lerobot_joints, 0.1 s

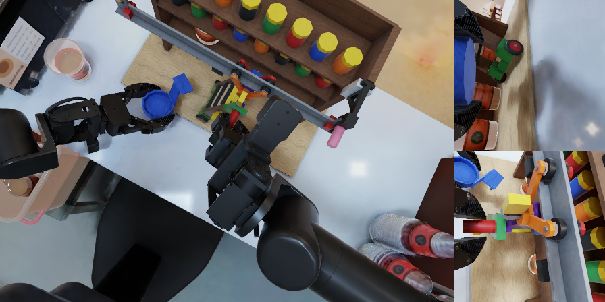R joints -95 -52 100 -135 -145 -7 -68, 428 -51 244, 50 22 -84, -2 -97 -26, 23. L joints 11 45 -14 -126 -133 -31 0, 423 119 94, 68 -57 -47, 55 81 -19, 76. Camera 303 -47 840, 12 -4 -99, 47 -88 9
{"right_j1.pos": -95.2, "right_j2.pos": -51.6, "right_j3.pos": 99.8, "right_j4.pos": -135.4, "right_j5.pos": -144.9, "right_j6.pos": -7.0, "right_j7.pos": -68.1, "right_grip.pos": 22, "left_j1.pos": 11.4, "left_j2.pos": 44.9, "left_j3.pos": -14.3, "left_j4.pos": -126.3, "left_j5.pos": -133.4, "left_j6.pos": -31.1, "left_j7.pos": -0.4, "left_grip.pos": 72}

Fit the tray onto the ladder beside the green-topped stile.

{"right_j1.pos": -95.2, "right_j2.pos": -51.6, "right_j3.pos": 99.9, "right_j4.pos": -135.4, "right_j5.pos": -144.9, "right_j6.pos": -7.0, "right_j7.pos": -68.1, "right_grip.pos": 21, "left_j1.pos": 6.9, "left_j2.pos": 45.9, "left_j3.pos": -16.2, "left_j4.pos": -119.8, "left_j5.pos": -136.1, "left_j6.pos": -25.2, "left_j7.pos": 11.9, "left_grip.pos": 33}
